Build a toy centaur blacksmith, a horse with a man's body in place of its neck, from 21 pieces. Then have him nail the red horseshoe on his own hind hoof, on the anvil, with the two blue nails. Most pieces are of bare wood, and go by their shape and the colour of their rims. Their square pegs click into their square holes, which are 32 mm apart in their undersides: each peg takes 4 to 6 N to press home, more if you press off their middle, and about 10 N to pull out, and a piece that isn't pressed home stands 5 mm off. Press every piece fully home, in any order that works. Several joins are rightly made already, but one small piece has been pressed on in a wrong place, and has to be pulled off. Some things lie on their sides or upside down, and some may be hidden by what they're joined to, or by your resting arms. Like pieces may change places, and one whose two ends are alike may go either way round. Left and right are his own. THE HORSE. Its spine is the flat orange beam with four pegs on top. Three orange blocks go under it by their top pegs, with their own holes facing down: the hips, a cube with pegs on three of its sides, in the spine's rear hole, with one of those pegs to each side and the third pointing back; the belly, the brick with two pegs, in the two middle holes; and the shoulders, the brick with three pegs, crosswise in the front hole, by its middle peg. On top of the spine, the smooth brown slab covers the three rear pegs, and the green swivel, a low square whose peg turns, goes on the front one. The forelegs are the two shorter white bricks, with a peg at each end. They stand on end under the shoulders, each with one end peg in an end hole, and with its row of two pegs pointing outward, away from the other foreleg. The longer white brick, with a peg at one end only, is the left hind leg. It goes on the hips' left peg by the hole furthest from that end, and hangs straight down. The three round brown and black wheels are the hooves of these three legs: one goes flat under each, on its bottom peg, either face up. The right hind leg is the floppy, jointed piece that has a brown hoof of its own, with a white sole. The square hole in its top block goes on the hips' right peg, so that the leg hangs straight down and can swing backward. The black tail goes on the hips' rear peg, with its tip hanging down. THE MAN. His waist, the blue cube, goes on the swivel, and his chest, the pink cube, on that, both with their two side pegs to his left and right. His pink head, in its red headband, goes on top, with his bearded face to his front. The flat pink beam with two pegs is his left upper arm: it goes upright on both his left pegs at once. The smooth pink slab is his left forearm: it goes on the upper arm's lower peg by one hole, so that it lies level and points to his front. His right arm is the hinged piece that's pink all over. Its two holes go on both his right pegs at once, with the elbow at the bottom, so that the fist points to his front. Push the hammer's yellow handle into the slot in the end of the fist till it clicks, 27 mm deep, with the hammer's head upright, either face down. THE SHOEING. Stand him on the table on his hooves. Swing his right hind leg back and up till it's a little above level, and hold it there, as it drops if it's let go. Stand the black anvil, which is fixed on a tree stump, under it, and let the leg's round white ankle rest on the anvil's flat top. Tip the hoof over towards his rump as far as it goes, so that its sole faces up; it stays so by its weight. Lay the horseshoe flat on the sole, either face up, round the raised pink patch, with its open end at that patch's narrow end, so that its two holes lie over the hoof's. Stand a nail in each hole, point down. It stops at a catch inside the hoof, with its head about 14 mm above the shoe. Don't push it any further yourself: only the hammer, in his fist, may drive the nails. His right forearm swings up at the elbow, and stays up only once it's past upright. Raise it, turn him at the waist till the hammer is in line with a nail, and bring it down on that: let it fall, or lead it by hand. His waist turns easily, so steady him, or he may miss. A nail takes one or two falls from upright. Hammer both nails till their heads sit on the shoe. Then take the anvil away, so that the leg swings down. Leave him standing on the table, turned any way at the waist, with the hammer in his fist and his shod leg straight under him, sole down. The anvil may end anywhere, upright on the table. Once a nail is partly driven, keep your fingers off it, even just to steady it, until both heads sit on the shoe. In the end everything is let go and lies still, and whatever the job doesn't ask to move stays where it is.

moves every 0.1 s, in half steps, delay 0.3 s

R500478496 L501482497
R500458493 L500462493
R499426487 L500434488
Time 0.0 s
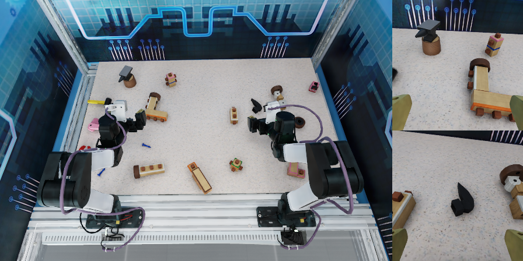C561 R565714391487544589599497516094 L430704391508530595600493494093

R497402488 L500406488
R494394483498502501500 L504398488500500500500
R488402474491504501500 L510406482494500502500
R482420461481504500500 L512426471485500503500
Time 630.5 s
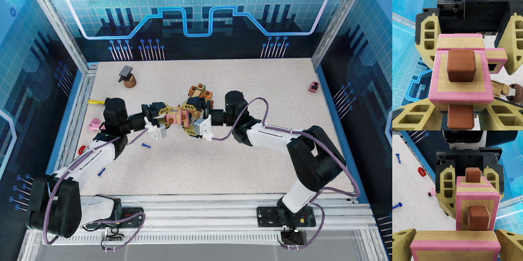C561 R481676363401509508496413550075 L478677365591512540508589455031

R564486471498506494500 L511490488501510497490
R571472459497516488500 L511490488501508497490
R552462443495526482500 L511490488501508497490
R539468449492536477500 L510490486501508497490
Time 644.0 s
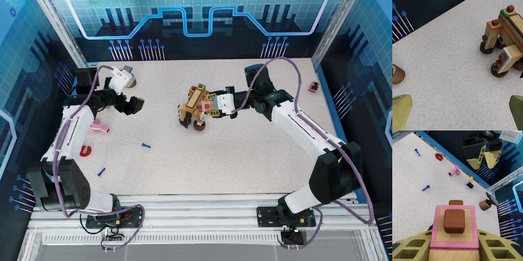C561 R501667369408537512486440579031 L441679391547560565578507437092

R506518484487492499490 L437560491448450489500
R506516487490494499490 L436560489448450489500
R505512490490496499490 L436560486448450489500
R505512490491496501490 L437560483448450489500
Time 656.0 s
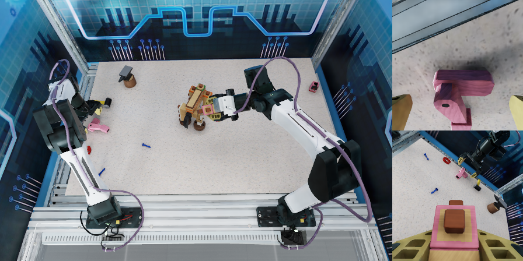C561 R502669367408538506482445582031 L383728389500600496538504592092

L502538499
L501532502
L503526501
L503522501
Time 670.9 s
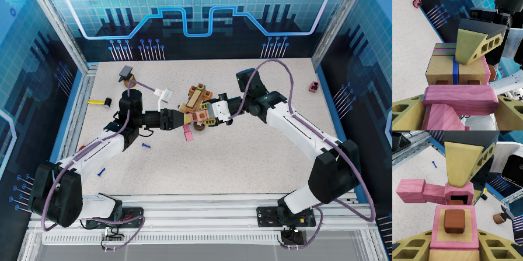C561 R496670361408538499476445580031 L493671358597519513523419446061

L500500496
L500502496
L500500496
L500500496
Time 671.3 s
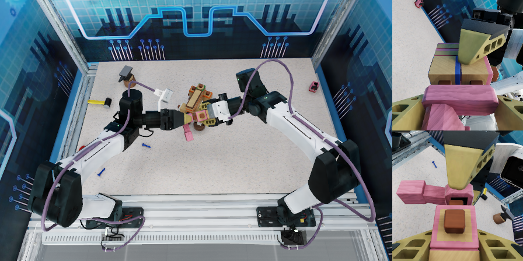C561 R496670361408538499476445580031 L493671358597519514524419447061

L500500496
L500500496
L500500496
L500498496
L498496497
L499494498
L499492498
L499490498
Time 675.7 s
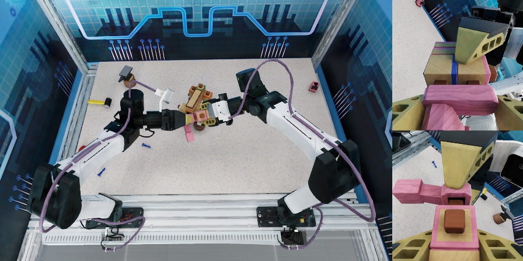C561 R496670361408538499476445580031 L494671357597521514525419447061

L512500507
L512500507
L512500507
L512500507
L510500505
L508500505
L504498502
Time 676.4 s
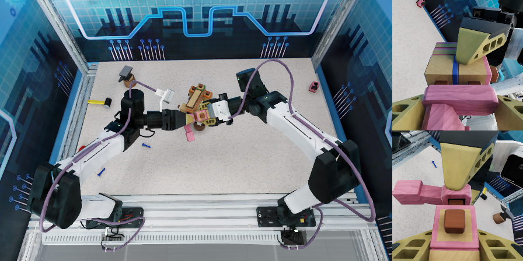C561 R496670361408538499476445580031 L494671358597521515526419447061

L504498502
L504498502
L504498502
L504498502
L502498503
L504498502
hold
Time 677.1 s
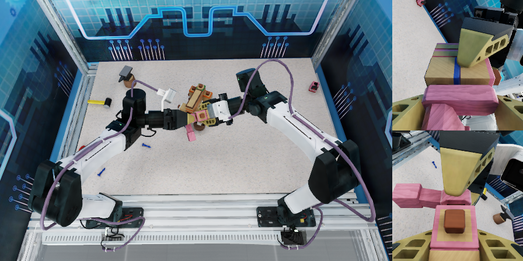C561 R496670361408538499476445580031 L495671358597521514526419448061

R496494491498496504490 L505496504
R490488480498490508490 L508496505505500497490
R484484472498486511490 L509494506507500496490
R481480462496482512490 L511494510508500495490
R481478462496482512490 L510492508509500496490
R476474456497478514490 L510492508509498496490
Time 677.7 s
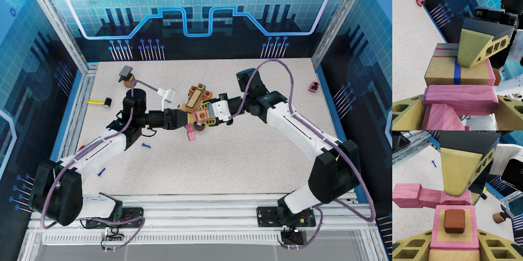C561 R496670361408538499476445580031 L495671358597521514525418448061

R475474454495476515490 L506494510508496497490
R474470448496474517490 L508492509508496497490
R474470448496474517490 L508492509508496497490
R472468445495472518490 L509492511509496496490
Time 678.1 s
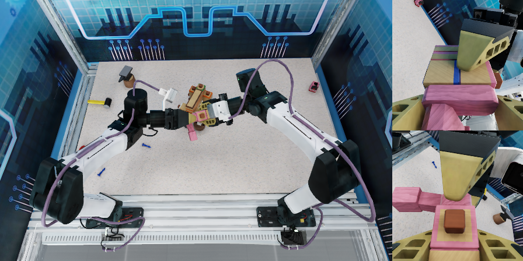C561 R496670361407538499476445580031 L496671358597520513524419447061

R468466440496470519490 L510492512509496496490
R465462434494468520490 L513492513511496495490
R466460432495466522490 L513492513511496495490
R466460432495466522490 L513492513511496495490
R466462432495466522490 L513492513511496495490
R466460432495466522490 L513492513511496495490
R466460432495466522490 L513490513512496497490
R465460430495466522490 L510490512512496497490
R465460430495466522490 L512490511512496497490
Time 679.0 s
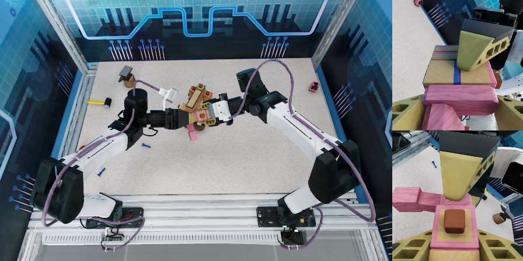C561 R496670361408538499476445580031 L496671358597520513524419447061

R465460430495466522490 L512490511509496496490
R465460430495466522490 L510490512509496496490
R465460430495466522490 L512490511511496495490
R465460430495466522490 L512490511512496497490
R471466443495472518490 L509492511509496496490
R477474453495476515490 L508494509508496497490
R482480464496482512490 L504496507506498498490
R488486474498488508490 L503496505504498500490
R494490483499492506490 L502498503502498499490
R496494491498494504490 L501498502
R500498496498498501490 L498500501500500500490
R500498496
R502500499500500500490
R505504504499502498490 L497502499
R508506509500504496490 L496502500
R510508512500508496490 L494502499497500499490
R511510517501508494490 L494502499
R511510517500508496490 L494502499
R510510515501508494490 L494502499
R511510514501508494490 L494504499
R511510514501508494490 L494502499
R510510515500508496490 L496502498
R510510515500508496490 L496502498
R511510514501508494490 L496502498
R512510516501508494490 L494502499
R511510517501508494490 L494502499
R511510514500508496490 L496502498
R511510514500508496490 L497502495
R510510515501508494490 L497502495
R510510515501508494490 L496502498
R511510514501508494490 L496502498
R511510514500508496490 L496502498
R511510514500508496490 L498502497
R511510514501508494490 L498502497
R510510515501508494490 L497502495
R510510515501508494490 L498502497
R511510517500508496490 L498502497
R511510514500508496490 L498502497
R511510514501508494490 L496502498
R510510515501508494490 L498502497
R511510514501508494490 L497504495
R511510514500508496490 L497502495
R509502513499508498490 L498510494497502502522
R508494512500506500490 L499518491498504504522
R508494512500506500490 L499516491498504504515
R508494512500506500490 L499516491
R508494512500506500490 L470512491
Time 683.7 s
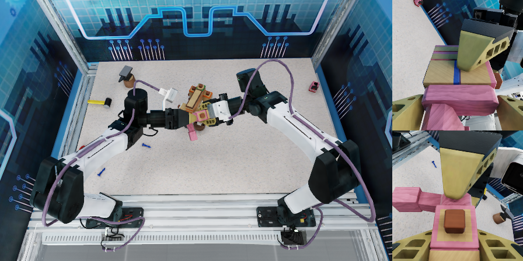C561 R496670361408538499476445580031 L496671358597520513524418447074

R508494512500506500490 L442508487
R508494512500506500490 L418512491497496509500
R508494512 L406516491496488512500
R505494508 L433524484494492513500
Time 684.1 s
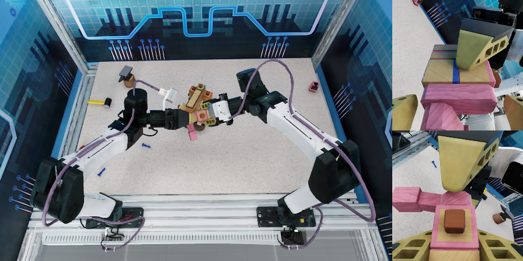C561 R496670361408538499476445580031 L495671358597520513523418447081

R505494508 L446540494490486518500
R505494508 L453554504488478522500
R505494508 L448558519488466526500
R505494508 L443560529491456530500
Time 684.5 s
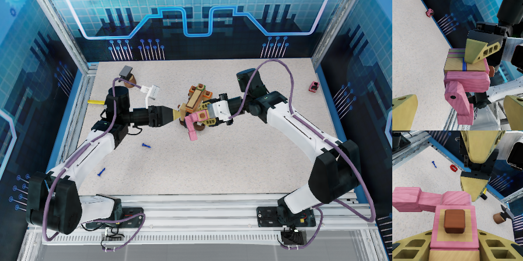C561 R496670361408538499477445580031 L483669361595522521530421447081

R506494517493506500490 L441564533490452533500
R505494523487508501490 L437572535488450534500
R506492532478510502490 L433578536486448533500
R504496536469510503490 L430580535486448533500
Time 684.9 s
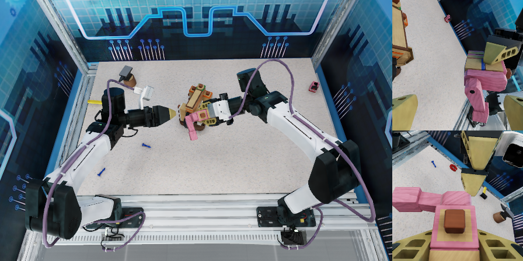C561 R497670362408538500477446581031 L477672365589530534543423453081

R503502541460510504490 L428578536486446533500
R503508541451510505490 L427576535486446533500
R503508541446510508490 L424574534486446533500
R503504541444510510490 L425576531486446533500
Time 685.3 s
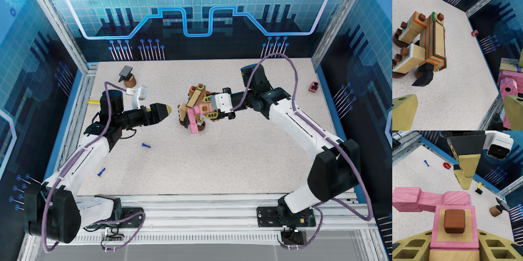C561 R499667367407537504484451585031 L470678372575540552561429466081

R502504539443510511490 L427576530486446533500
R502502539443510511490 L425580531484446531500
R502504537444510510490 L430582531483446532500
R501504535448508507490 L428584532484446534500
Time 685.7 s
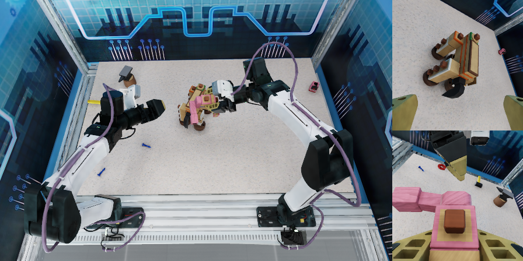C561 R501667375406535505494469595031 L461682379555548568576437484081

R501506531452506507490 L428576532487446535500
R500508526455504508490 L423568532490446533500
R499510513466502505490 L424556534493446533500
R496512505474498505490 L425548539497446533500
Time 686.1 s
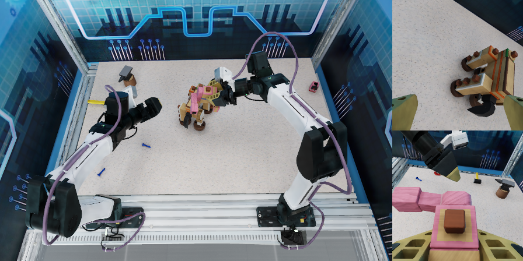C561 R502667383406533506503490599031 L453690385532557575584446505081

R494510499483496504490 L428540539499446532500
R493510497488494503490 L428528544502446532500
R493510500491494504490 L427520545503446534500
R493510500491494504490 L427520542503446534500
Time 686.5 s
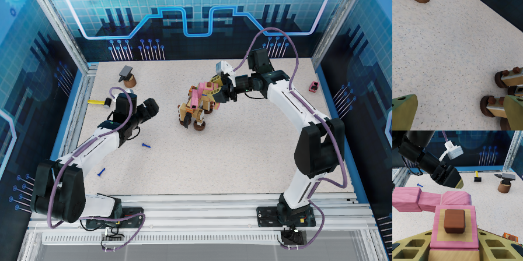C561 R503667386405532506507502600031 L444701390506565576587459528081

R493510500491494504490 L427524538503446534500
R493510500491494504490 L426526533501446535500
R493512500492494503490 L425526531498446534500
R493512500492494503490 L427526530498446534500
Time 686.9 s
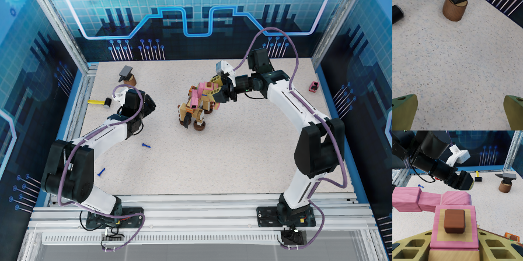C561 R503667385405531505507504600031 L436706397480564574583470548081

R493512500492494503490 L425528524497446535500
R493512500492494503490 L422536515493444538500
R493512500492494503490 L419540507489444538500
R493512500492494503490 L417542501485444540500
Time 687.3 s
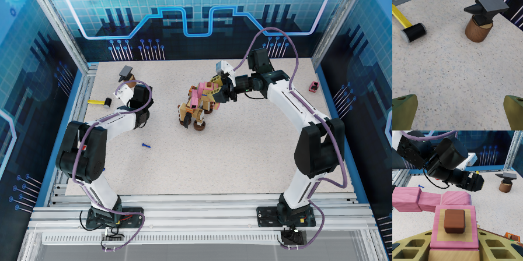C561 R503667385405531505507504600031 L429710406457559568572478565081

R494510499492494503490 L412540497484442541500
R496506498495496503490 L409540494481442541500
L408540490479442542500
L409540484476444544500
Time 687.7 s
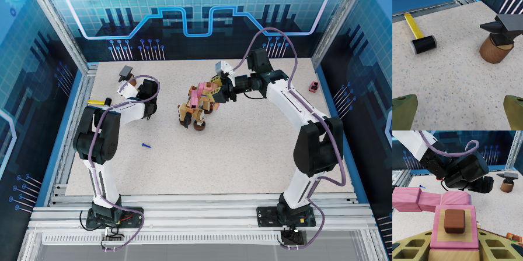C561 R503668386405531504506506600031 L423714413437553557558483580081

L412538473475452542500
L415534464473462539500
L423526457472472534500
L433518462473478532500
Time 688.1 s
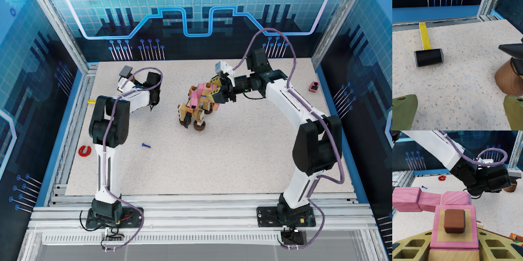C561 R502668385405530502505508600031 L414720421420546539537485592081

L449512464474484526500
L455512467473490524500
L457512463474492522500
L457514466474494522500
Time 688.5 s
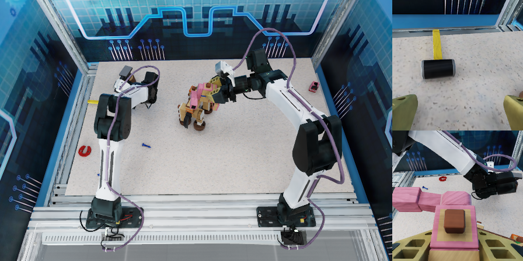C561 R502668385405530502504508600031 L406723422413541528525488596081

L456516469474494522500
L456520469474496522500
L456522469474496522500
L462524467472496520500
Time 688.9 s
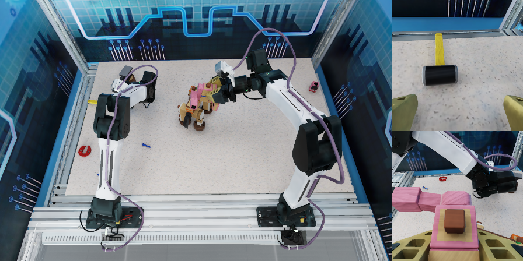C561 R502668385405530502504508600031 L403723422412541526523489597081

L468520466472496520500
L473520465472496520500
L475520464474496519500
L475520464474496519500
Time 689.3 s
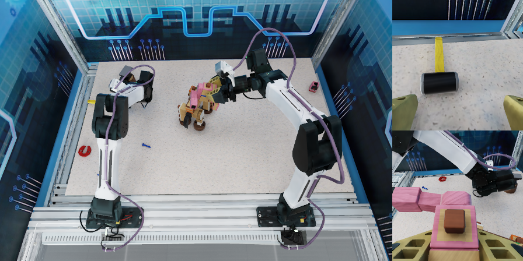C561 R502668385405530502504508600031 L401723422412540525523489597081

L475522464474496519500
L473522462472496520500
L475522461472496520500
L475522461472496520500
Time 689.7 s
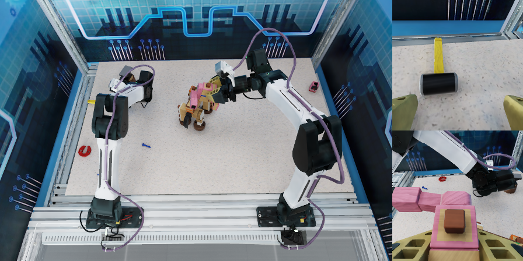C561 R502668385405530502504508600031 L400723423412540526523489597081

L475522461472496520500
L474522460472496520500
L474522460472496520500
L474522460472496520500
L475520461474496519500
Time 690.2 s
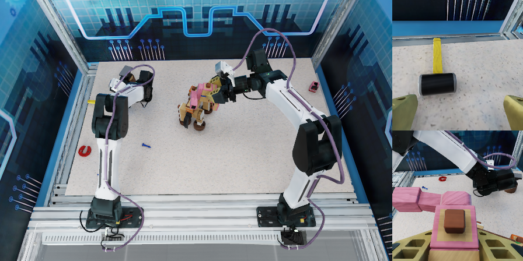C561 R502668385405530502504508600031 L401723423412540526523489597081

L475518461474494519500
L475518461474494519500
L475518461474494519500
L473518462474494519500
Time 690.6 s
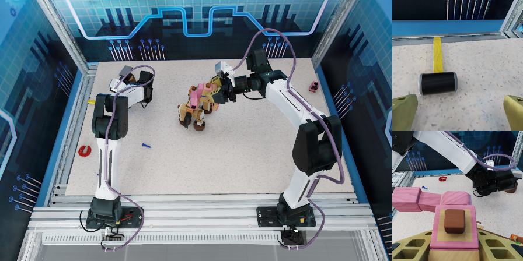C561 R502668385405530502504508600031 L400724423412540526524489597081

L473518462474494519500
L473518462474494519500
L475518461474494519500
L475518461474494519500
L477516465475496516500
L478516466476496515500
L480516465476496515500
L481516467476496515500
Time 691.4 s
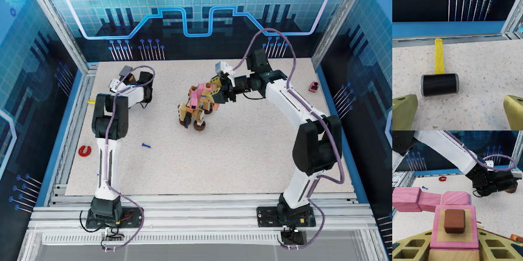C561 R502668385405530502504508600031 L400724422411539525523490597081

L481516467476496515500
L481516467476496515500
L481516467476496515500
L481516467476496515500
L482516469477498512500
L488514474481498507500
L495508484487500506500
L499502491492500503500
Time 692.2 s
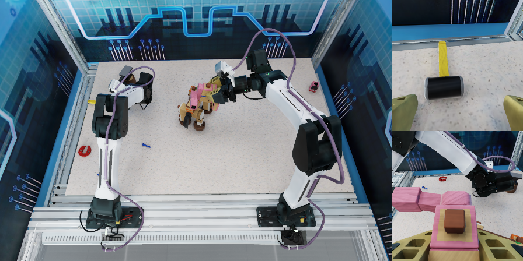C561 R502668385405530502504508600031 L398724421410536523522494597081

L500500493494500502500
L500502493
L500500496
L500500496
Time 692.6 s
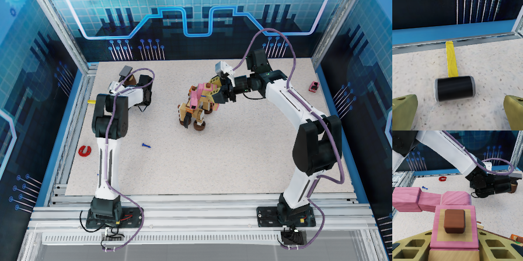C561 R502668385405530502504508600031 L397725419409535521522499598081

hold
L489504498
L478508500497498502500
L469512501
L466516503501496502500
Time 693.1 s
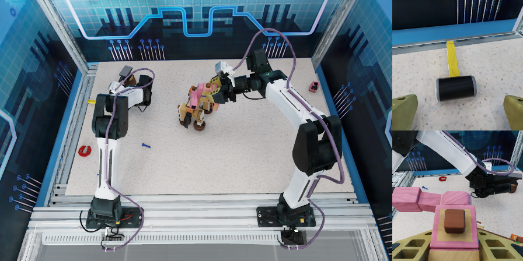C561 R502668385405530502504508600031 L397726419409535520522500598081

L477512505
L482510509
L486506511
L486506511
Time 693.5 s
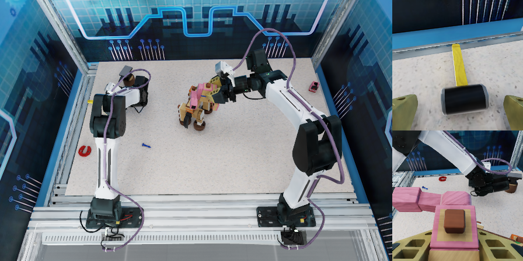C561 R502668385405530502504508600031 L392727417408535517519504598081

L489506509
L489506509
L490508511
L486510511
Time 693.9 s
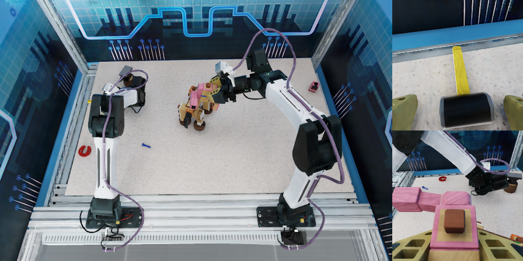C561 R502668385405530502504508600031 L389728418408534517519504598081

L486510511
L492508510
L498506511
L504504509505502497500
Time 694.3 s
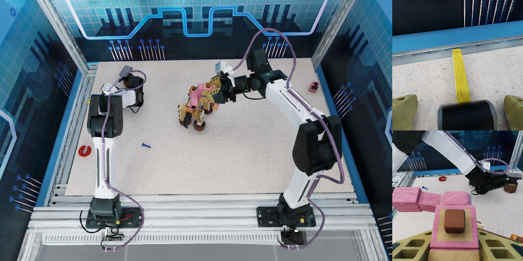C561 R502668385405530502504508600031 L387729418407534516519504598081

L503506508505502497500
L503506508505502497500
L503504508505502497500
L504504507
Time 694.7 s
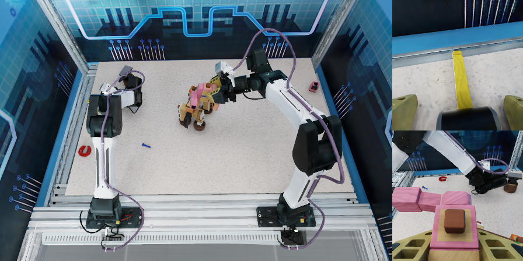C561 R502668385405530502504508600031 L386729419407533516519504598081

L504506507
L504506507
L503504508
L504504507
L504506507
L504506507
L503506508
L503504508
L504504507
L504504507
L503504508
L503504508
L504504507
L504504507
L504504507
L504504507
L503504508
L504504507
L503504505
L503506505
L503506505
L503504505501502497460
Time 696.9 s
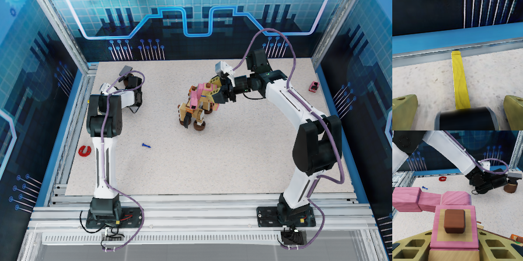C561 R502668385405530502504508600031 L386729419407533517519503598081

L503504505501502497460
L503504505501502497471
L503504505501502497485
L503504505501502497486
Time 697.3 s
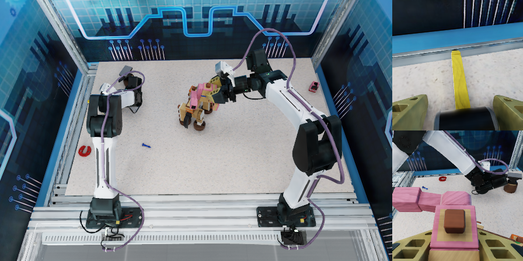C561 R502668385405530502504508600031 L386729419407533517519502598054

L503504505501502497486
L503504505
L502504503
L502504503
L504504502
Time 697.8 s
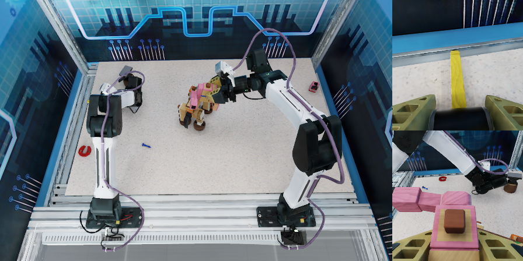C561 R502668385405530502504508600031 L386729419407533517519502598047

L503504501
L503504501
L503504501
L503504501
L503504501
L503504501
L503504501
L503504501
L503504501
L503504501
L503504501
L503504501
L503504501
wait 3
L500474500
L500444500
L512420490504504495490
L527394483509508492490
L529380474512508492490
L543372467519512493490
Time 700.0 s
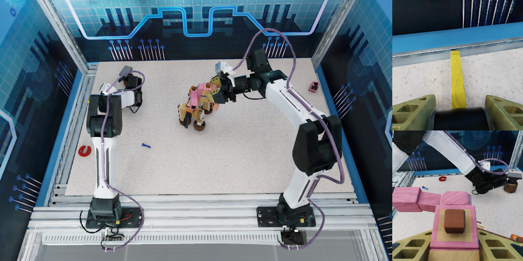C561 R502668385405530502504508600031 L386729419408535518520502598047

L556378462525514491490
L557394456527514490490
L561400461532514487490
L557402463535514485490
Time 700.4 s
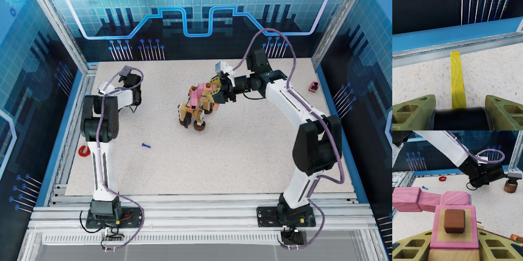C561 R502668385405530502504508600031 L392722415413544524527500596047

L555402467537514483490
L558400468540514484490
L559402467540514481490
L557406466540512481490
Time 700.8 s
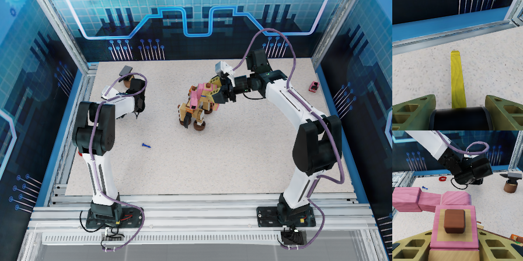C561 R502668385405530502504508600031 L402717405422551535537493593047

L557406466539512480490
L557406466539512480490
L556410464538512481490
L556412462539512480490
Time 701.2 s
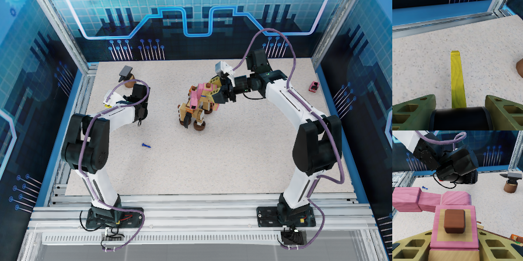C561 R502668385405530502504508600031 L413711398432556548545480587047

L556412462538512478490
L553414464538512478490
L554412463537512476490
L554416458536512475490
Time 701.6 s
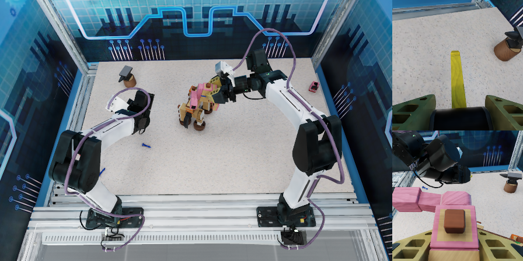C561 R502668385405530502504508600031 L423705390445558559551467580047

L552418459534510476490
L550420456534510476490
L551424453532510475490
L545428452530510476490
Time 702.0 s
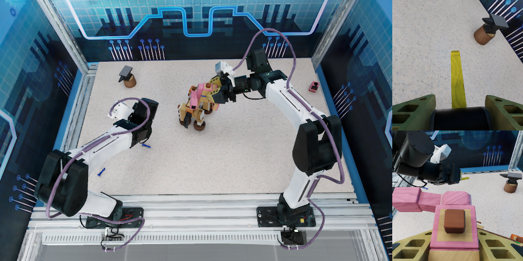C561 R502668385405530502504508600031 L434699383459558571554453569047

L547428451530510476490
L545430448529510474490
L541432450527508476490
L537428450529506474490
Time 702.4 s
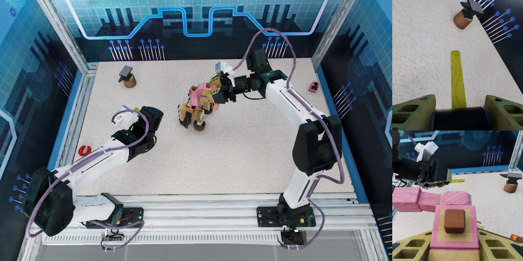C561 R502668385405530502504508600031 L446692376475554580555439558047

L536428449529506474490
L531430452529504474490
L527426454530502473490
L529422456531500471490
